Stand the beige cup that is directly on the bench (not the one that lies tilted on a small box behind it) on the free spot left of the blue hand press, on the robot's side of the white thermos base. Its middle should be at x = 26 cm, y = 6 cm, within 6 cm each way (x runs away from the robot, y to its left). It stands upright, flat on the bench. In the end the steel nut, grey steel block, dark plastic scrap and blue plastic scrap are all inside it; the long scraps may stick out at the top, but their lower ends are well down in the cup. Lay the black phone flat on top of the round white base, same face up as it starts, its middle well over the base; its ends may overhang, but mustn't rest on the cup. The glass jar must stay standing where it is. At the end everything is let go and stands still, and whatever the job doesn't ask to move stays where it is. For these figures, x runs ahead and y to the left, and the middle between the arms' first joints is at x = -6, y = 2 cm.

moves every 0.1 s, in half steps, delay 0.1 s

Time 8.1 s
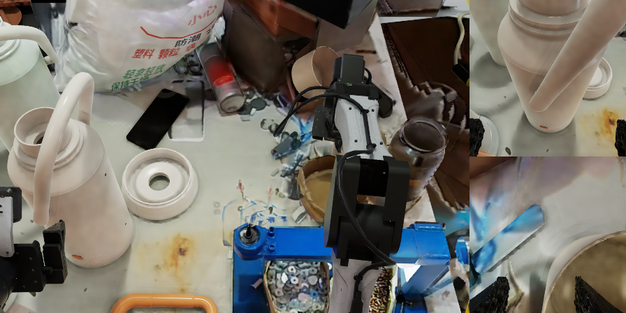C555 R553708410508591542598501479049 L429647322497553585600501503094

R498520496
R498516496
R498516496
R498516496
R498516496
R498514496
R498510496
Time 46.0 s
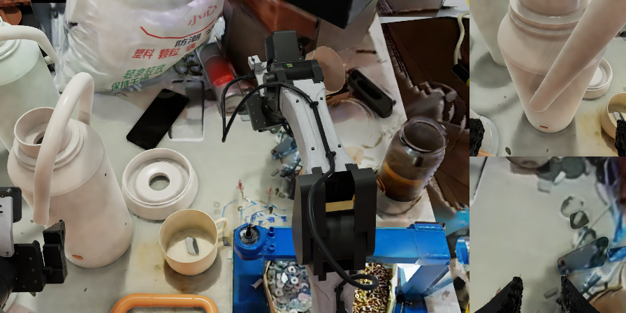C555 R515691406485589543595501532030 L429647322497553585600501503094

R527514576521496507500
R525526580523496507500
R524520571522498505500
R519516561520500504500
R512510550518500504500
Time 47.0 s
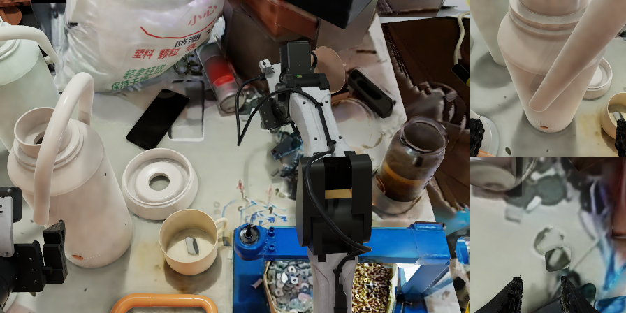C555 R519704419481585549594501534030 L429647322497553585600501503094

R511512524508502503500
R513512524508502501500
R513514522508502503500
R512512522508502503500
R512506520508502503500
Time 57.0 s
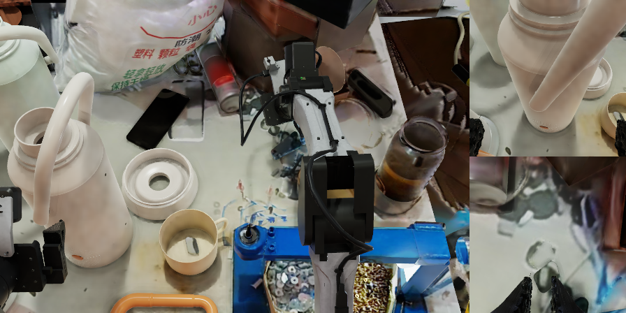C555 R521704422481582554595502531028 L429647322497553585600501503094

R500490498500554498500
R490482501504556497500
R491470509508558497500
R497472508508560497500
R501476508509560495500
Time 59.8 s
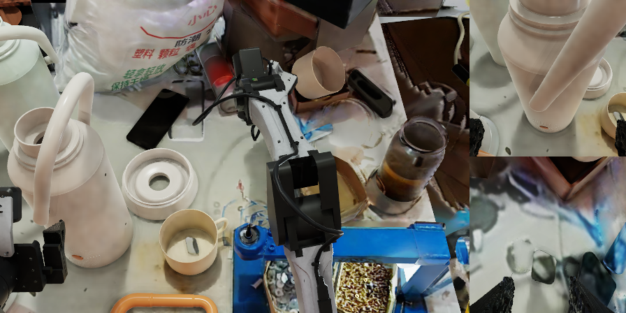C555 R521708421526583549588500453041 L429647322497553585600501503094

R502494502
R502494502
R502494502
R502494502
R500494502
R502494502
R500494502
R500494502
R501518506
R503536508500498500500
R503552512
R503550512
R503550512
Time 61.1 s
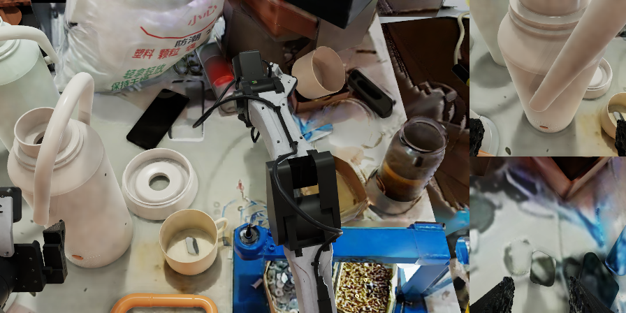C555 R521711421527583549588499452041 L429647322497553585600501503094

R503542512
R504536515
R504534517
R504534515
R503534512
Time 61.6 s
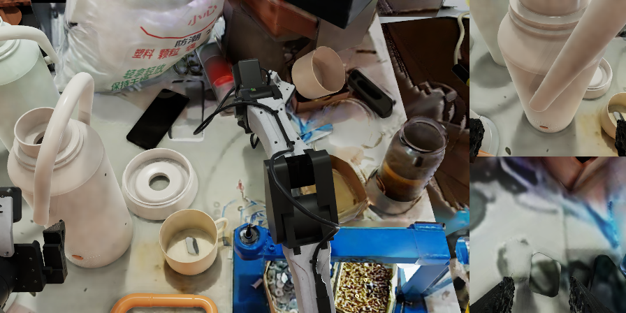C555 R521717422527583548588499452041 L429647322497553585600501503094

R503532510
R505534511
R505530509
R503524508
R503518506
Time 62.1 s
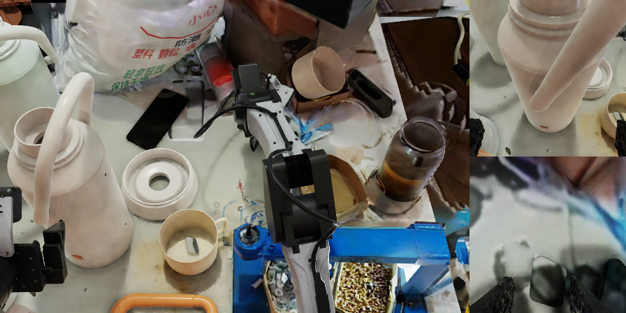C555 R521720423527583549588499452041 L429647322497553585600501503094

R503518506
R503518504
R503518504
R503518504
R503518504
R503518504
R502516502
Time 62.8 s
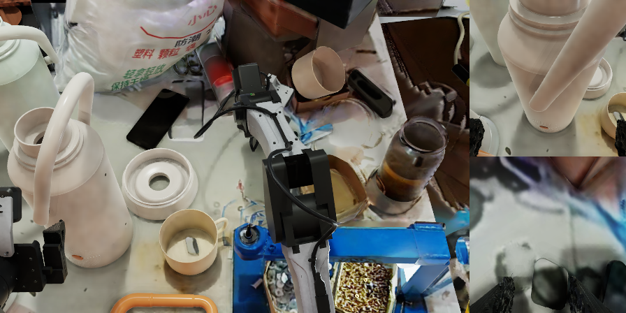C555 R521720423527583550588500452041 L429647322497553585600501503094

R502516502
R502518502
R502518500
R502518500
R502518500
R502518500
R502518500
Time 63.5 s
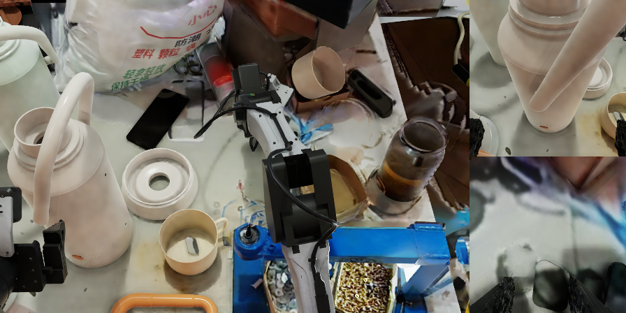C555 R520720423527582550588500452041 L429647322497553585600501503094

R502516498
R502516498
R502516498
R502508498498498500495
R500500498500500500495
R500500498498500500491
R500500498498500500491
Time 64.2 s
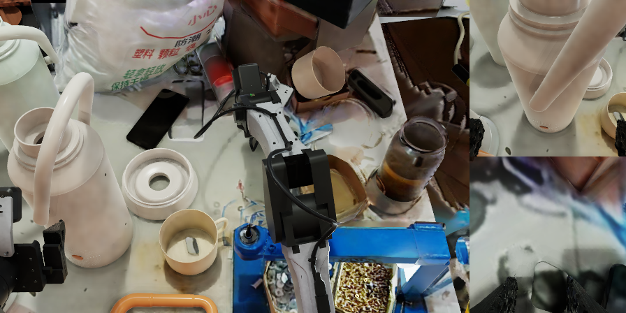C555 R520720424527582551588501453036 L429647322497553585600501503094

R502500498498502500491
R502500496498502500491
R504500497498502500491
R504500497498502500491
R504500497498502500495
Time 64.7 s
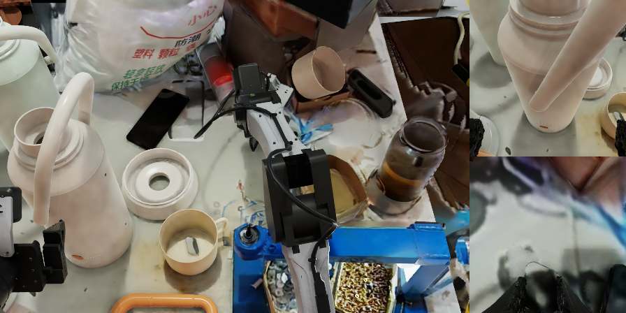C555 R520720424527582551588501453024 L429647322497553585600501503094

R504500497498502500495
R505460495502502500495
R505420493504502500506
R505382489506502501500
R506342487510502501500
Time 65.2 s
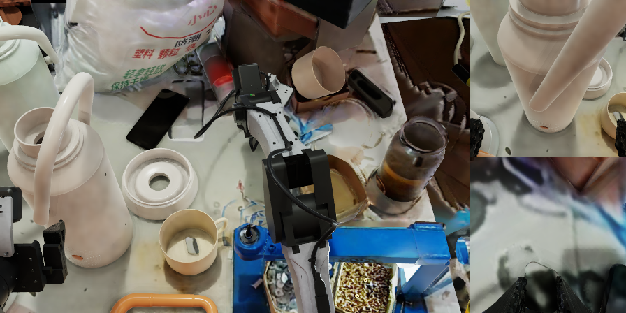C555 R520720423527583550588500453023 L429647322497553585600501503094

R505346493514502502500
R505320493520502504500
R505352495518502502500
R506344487516502502500
R505394489510500501500
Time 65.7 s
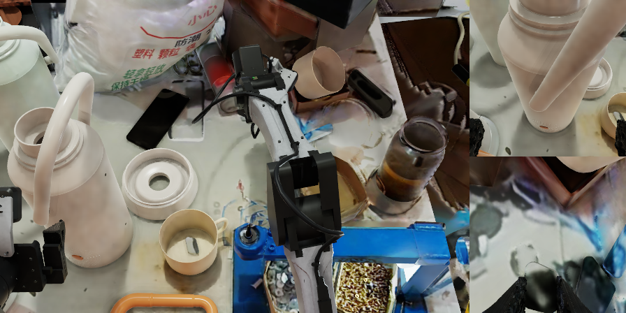C555 R521705422527582551588501453023 L429647322497553585600501503094

R507428489506502501500
R507456491504502500500
R505458493
R505466495504500500500
R503474494
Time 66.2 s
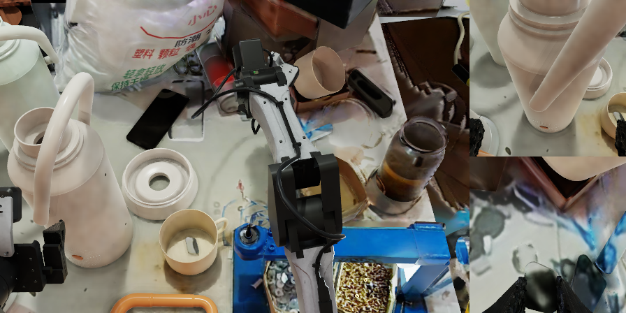C555 R521702421527582551588501453023 L429647322497553585600501503094

R503480494502500500500
R502482496
R502480500504500500500
R502486500
R502488502502500500500
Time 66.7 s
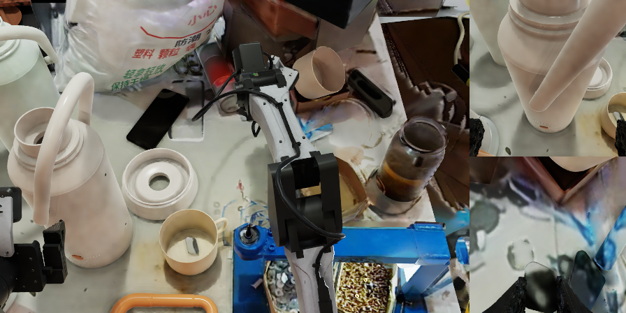C555 R521704420527583549588499453023 L429647322497553585600501503094

R502488502
R500484504
R500484504
R500484504
R502484504
R502484504
R502484504
R500484504
R500484504
R500486504
R500484504
R500486504
R500484504
R500484504
R486476480498494502500
R471468454494486501500
R462460431488480503500
R449438419487474505500
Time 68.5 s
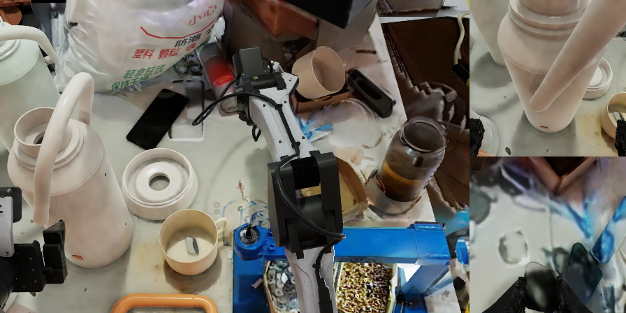C555 R521708416528585544589495454023 L429647322497553585600501503094

R437412420493470509500
R438412416491470509500
R440424410487470508500
R445438407483470508500
R447448401479470508500
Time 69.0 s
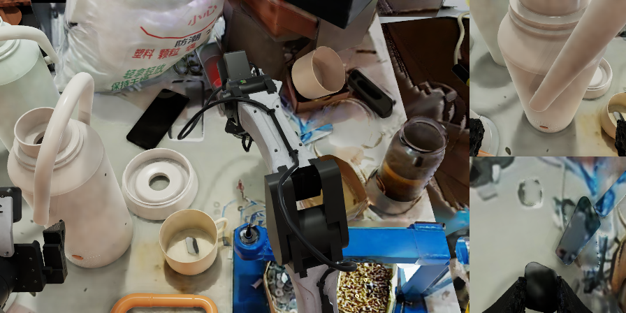C555 R512699403520589542594494468023 L429647322497553585600501503094

R448450399479470508500
R446446397479470508500
R446444395481470508500
R446446395479470508500
R447450391479470508500
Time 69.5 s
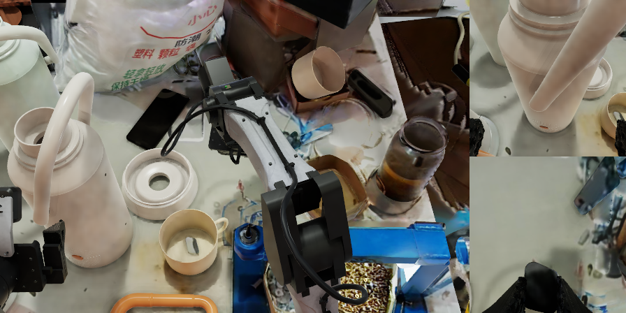C555 R503694389513593534598493484023 L429647322497553585600501503094

R449454391477472507500
R449460389477472507500
R449462389475472507500
R449466387475470507500
R447468387475470507500
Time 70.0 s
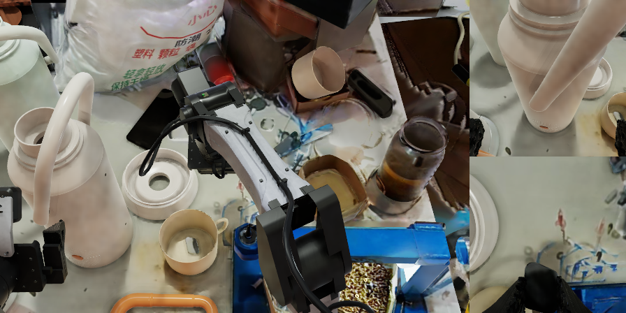C555 R492690374506597525600493500023 L429647322497553585600501503094

R447472387475470507500
R449472389475472507500
R452492394475474507500
R456508396475476507500
R463518405477478507500
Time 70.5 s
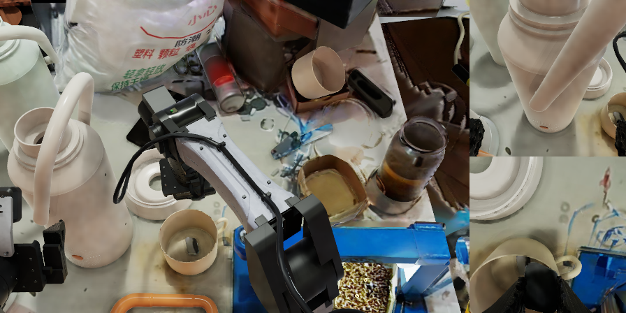C555 R481691359503599515598495518023 L429647322497553585600501503094

R474534428483484508500
R483544454491490509500
R487548474499494512500
R483526488502496514500
R478516495506496515500
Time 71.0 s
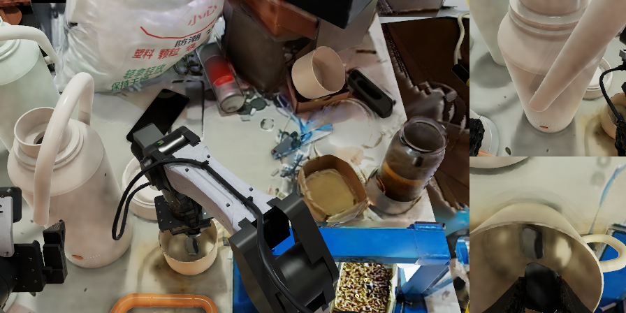C555 R480705349506600503597494525023 L429647322497553585600501503094

R476510497506496515500
R481514494505496513500
R483512490503496512500
R483508490501496512500
R483506490501496510500
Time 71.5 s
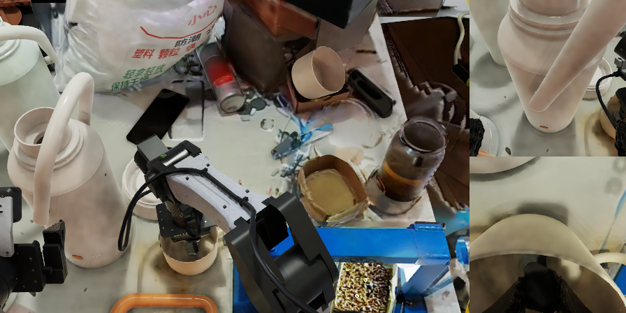C555 R479711349503600506597495525023 L429647322497553585600501503094

R483504490499496510500
R485506488499496510500
R488510486497496508500
R490512485497496508500
R488506484495496507500
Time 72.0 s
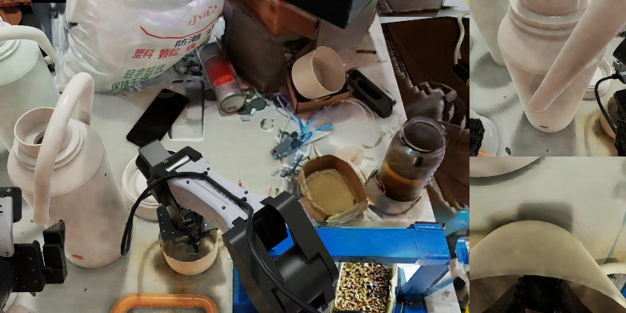C555 R479714350502600507597496525023 L429647322497553585600501503094

R488502484495496507500
R488498484495496507500
R490498485495496505500
R490498483495496505500
R492498483495496505500
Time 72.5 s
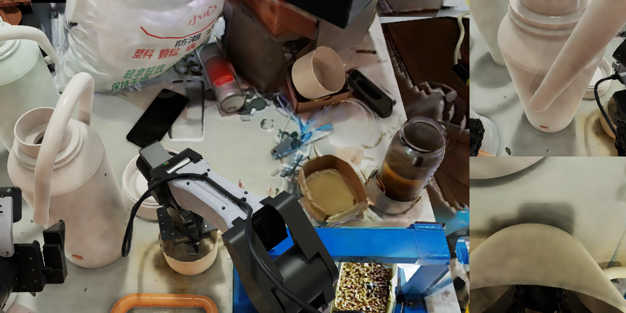C555 R478715350501600508597497525023 L429647322497553585600501503094

R492498483493496505500
R492498483493496505500
R492498481493496505500
R492498483495496505500
R492496483493496505500
R492498481493496505500
R492496483493496505500
R490496483495496505514
R492496483495496505508
R490496483495496505500
R492496481493496505500
R492496481493496505500
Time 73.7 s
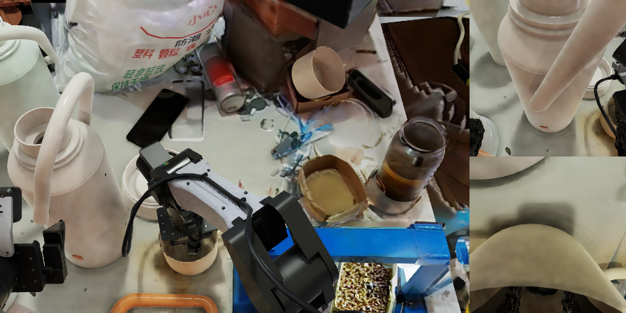C555 R478715350501600508597497525032 L429647322497553585600501503094

R492496483493496505500
R492496483493496505500
R493450477495496505500
R495402473497496506500
R495356475501496508500
R497320475505496509500
R504356468503496506500
R525378479502508502500
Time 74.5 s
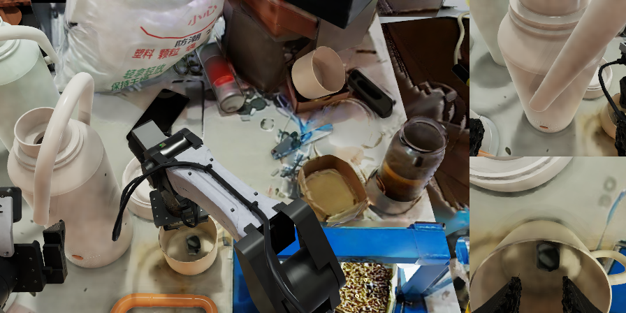C555 R476698352497599513597500525032 L429647322497553585600501503094

R547396492502518496500
R562416520507530495500
R576440539511540493500
R575470531505538493500
R572482535505540493500
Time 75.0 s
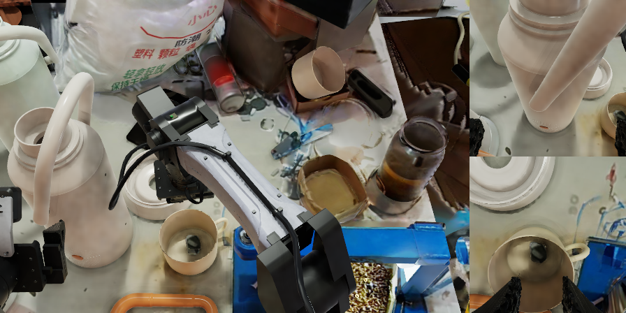C555 R481684357498598520599499513032 L429647322497553585600501503094

R565486544509540495500
R555490541509536495500
R559498549509538495500
R558500557511540495500
R550498552511536495500
